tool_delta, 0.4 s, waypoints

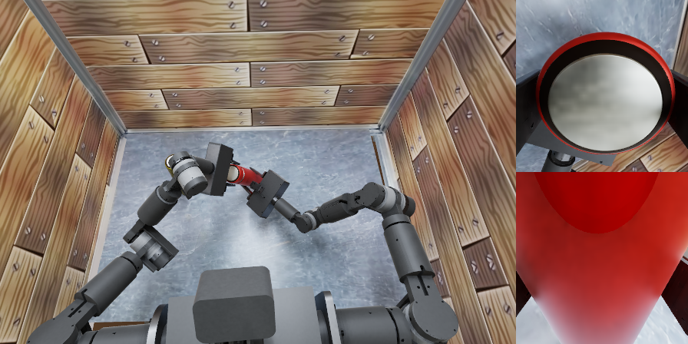R -48 1009 537, -63 28 73, 55 -50 67, 65. L -95 894 491, 36 86 35, 21 -44 87, 68. Camera 1117, -1 87 49, 100 1 0

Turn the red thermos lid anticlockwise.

R503499500500501500487 L500499500500500448518
